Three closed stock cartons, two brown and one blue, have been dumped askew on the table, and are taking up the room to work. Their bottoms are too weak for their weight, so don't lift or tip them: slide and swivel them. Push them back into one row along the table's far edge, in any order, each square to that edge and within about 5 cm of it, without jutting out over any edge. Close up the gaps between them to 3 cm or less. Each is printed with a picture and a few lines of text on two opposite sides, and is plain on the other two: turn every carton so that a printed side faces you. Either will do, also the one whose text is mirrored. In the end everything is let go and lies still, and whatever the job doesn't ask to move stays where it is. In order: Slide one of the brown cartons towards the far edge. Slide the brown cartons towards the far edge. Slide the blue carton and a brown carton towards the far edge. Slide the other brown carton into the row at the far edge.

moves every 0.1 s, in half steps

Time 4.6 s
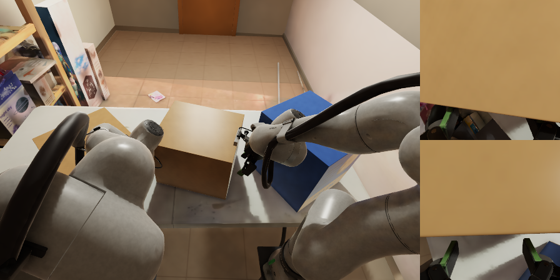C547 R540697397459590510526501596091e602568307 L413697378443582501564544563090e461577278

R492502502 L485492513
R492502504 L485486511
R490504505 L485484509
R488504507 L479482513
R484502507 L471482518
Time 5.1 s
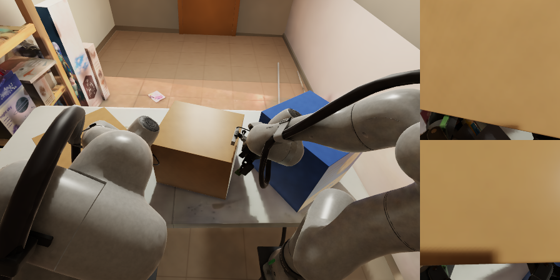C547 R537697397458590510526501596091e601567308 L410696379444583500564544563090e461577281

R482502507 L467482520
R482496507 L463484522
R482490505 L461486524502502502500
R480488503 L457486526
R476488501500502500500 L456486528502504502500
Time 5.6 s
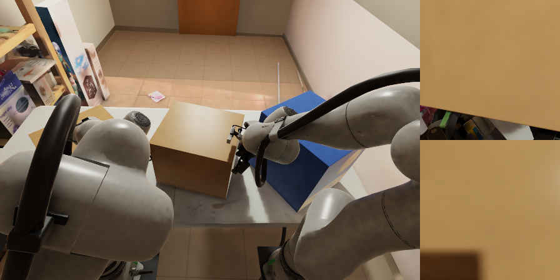C547 R533696398459591510527501596091e599567310 L402694383444583500565544562090e462575287

R462486500500506500500 L452488529
R450484501500506502500 L448490533502504502500
R446484505502508502500 L442490537502504502500
R446484507502508502500e470494508 L440490539502506502500
R437484509502508500500 L442490539502506502500e477484555
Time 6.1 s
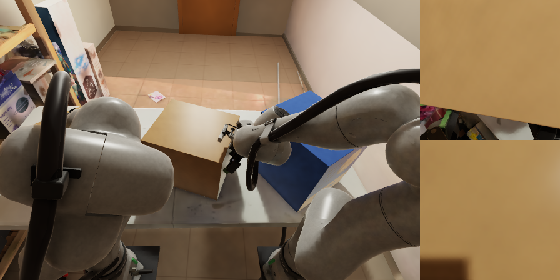C547 R524694397460591512533502594091e595566311 L390693390444583502567544559090e461572299

R433486508502508502500 L442490539504506502500e471484555
R429486512502510502500 L442490541
R425488510502512502500 L440490541502504502500
R423488514502512502500 L442490541502506502500
R421488516502512502500 L442490543502506502500
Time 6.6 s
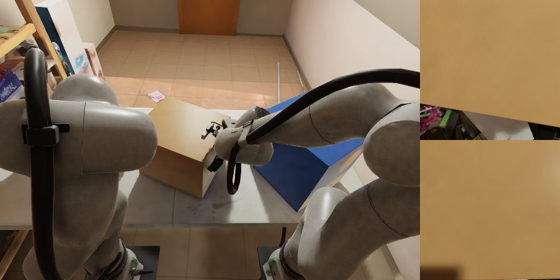C547 R509693398461591516542502591091e586565314 L377693398444583505570544556090e453569312

R425488518502510502500 L442490541502506502500
R425488518504510502500 L442488543502506502500
R500500500500500500500 L500500500500500500500
R500500500500500500500 L500500500500500500500
R542496500 L504498496
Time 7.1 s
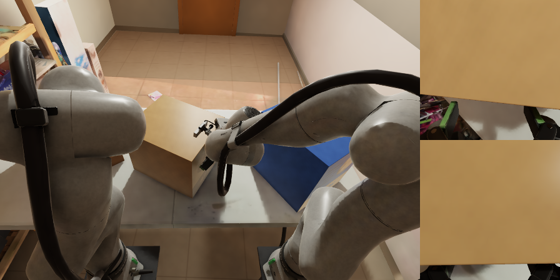C547 R506692400461590518546502589091e581565316 L371693401444583506572544554090e448568317

R526498495 L484494507
L498504500
R494504500 L504500500
R500502504
hold
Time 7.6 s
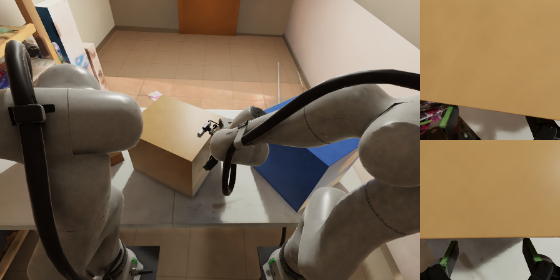C547 R507692399461590518546502589091e584565315 L370693402445583506572544554090e446568318

hold
hold
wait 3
R494512494 L493514490
R487524487500502498500 L483530481
R481532485 L475540481502502500500
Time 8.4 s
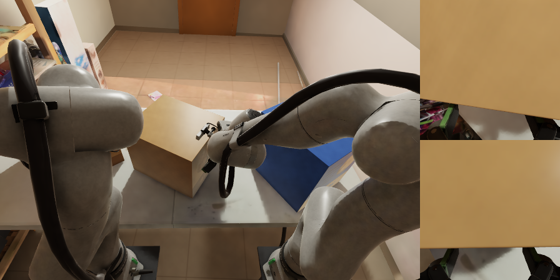C547 R505696397462591518546502589091e582565316 L368697399444582506571545554090e446568320

R477530487 L475540489
R478508499 L480516503
R481490509 L487494515
R485482509 L489482517500502500500
R488486503 L489488511
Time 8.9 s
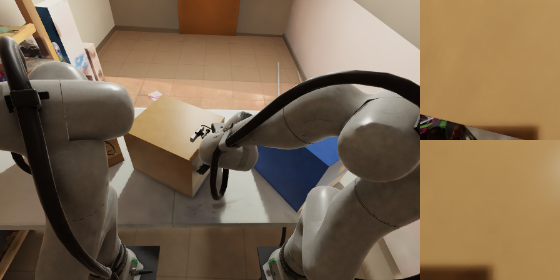C547 R501697397462591518547502588091e576565318 L364699399444582507572545553090e441568324

R482486505502502500500 L481488517502504498500
R474486507502504500500 L475488521
R464484508 L469486526502506500500
R457484512502506502500 L470486528502506500500
R457482516502506502500 L468486532502508500500
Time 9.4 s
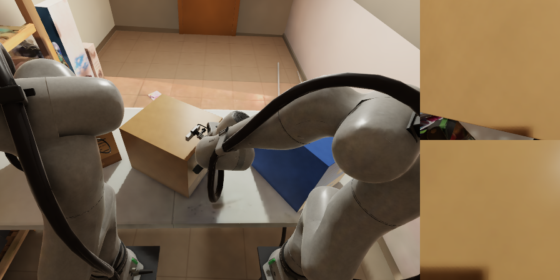C547 R497696398464591519550502587091e574566319 L359698402445583509574544551090e436567325

R455480516504506502500 L468486532502508500500
R455480518504506502500 L464484536502508500500
R455480520504506502500 L462484538502508500500
R453480521504506502500 L460486542502510500500
R453480521504506502500 L458488544502510500500
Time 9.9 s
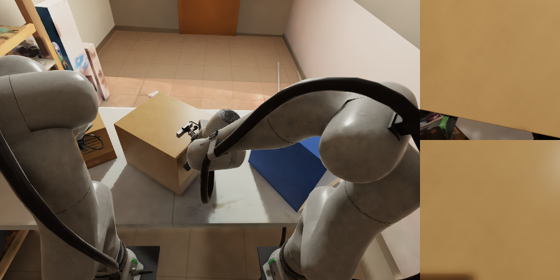C547 R488695400465591521555502584091e568566320 L351697408445583512577544546090e423567325

R453482521504506504500 L455488546504510500500
R453484521504506504500 L457488546504510500500
R453484523504508502500 L457490548504510500500
R451482523504508502500 L457490546502510502500
R453482523504506502500 L462490544502510500500
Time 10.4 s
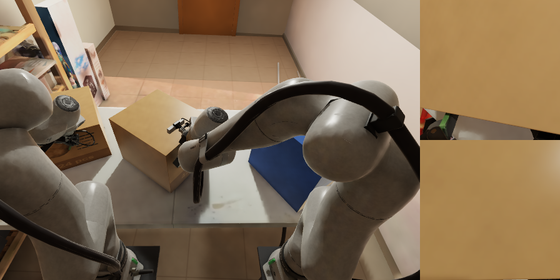C547 R480694403466591524559502580091e563568321 L343696416446583516580544541090e405569322

R455484522504506502500 L468490538502510500500
R455484524504506502500 L476490531502508500500e474510505
R455484524504506502500 L481492527e482508507
R457482526502506502500 L487492521
R456482528504506502500 L489492519
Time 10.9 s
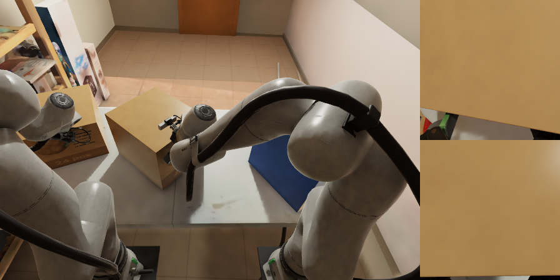C547 R471692406467591526564502577091e557570323 L338695420447583518582544537090e399571323

R456482528504506502500 L496490506
R456482528504508504500 L500488496
R461484526504506502500 L500488496
R465484526504504502500 L500494498
R477486519
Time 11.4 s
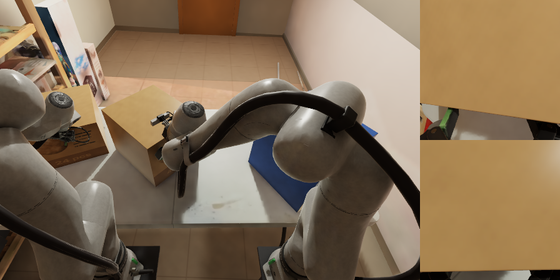C547 R464691409468591528568501574091e552571324 L338694420447582520582544537090e402570323

R481486517
R481488517504504502500
R481486517
R483488515
R493486510
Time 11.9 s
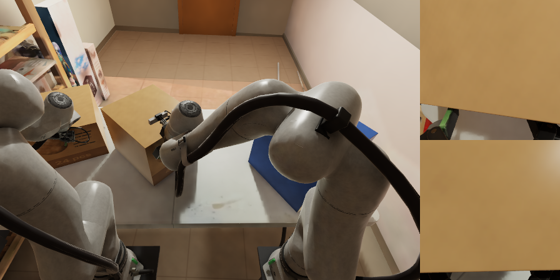C547 R462691410468590529569501572091e550572324 L338694420447583520582544537090e401570322

R500486504
R504484500
R506484496
R504488498
R502496498
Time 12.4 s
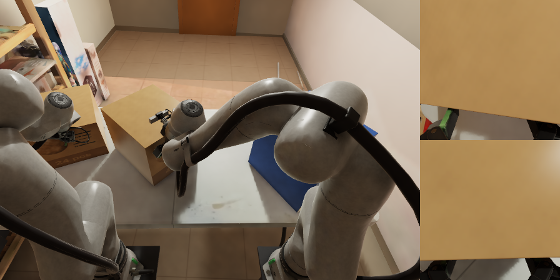C547 R463689410467590530569501573091e553571324 L338694420447583520582544537090e401570322

hold
hold
R519492487496502502500 L515494491494506494500
R533484476494502504500 L527490483487510489500
R562468463490502505500 L542478472487514487500
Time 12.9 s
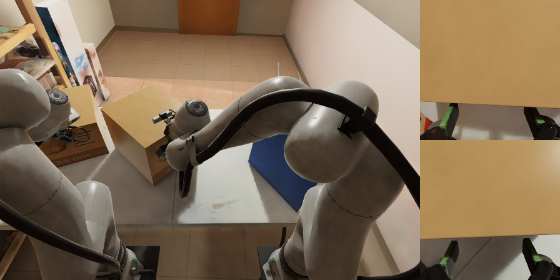C547 R467687407466590528570504571091e558569322 L341693418453586518586541530090e407569322

R543476476494502504500 L541476476491514489500
R553472475492502504500 L540482472490514491500
R529488484 L537480476490516491500
R562470469490504503500 L555476481497526490500
R543478478494504502500 L545476484502524494500
